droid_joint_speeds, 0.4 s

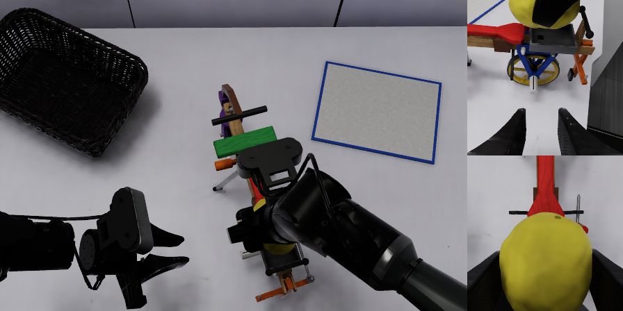R joints 51 96 -78 -7 65 33, 259 -40 186, 25 10 -96, 30 -95 -2, 60. L joints -5 78 -35 -69 59 114, 221 95 169, 16 -80 -58, -96 -26 9, 24. Camera 28 14 931, 40 0 -92, 1 -100 0

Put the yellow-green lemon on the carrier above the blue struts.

[0.03, 0.00, 0.00, 0.00, 0.00, 0.03, 0.82, 0.00, 0.00, 0.00, 0.00, 0.00, 0.00, 0.76]
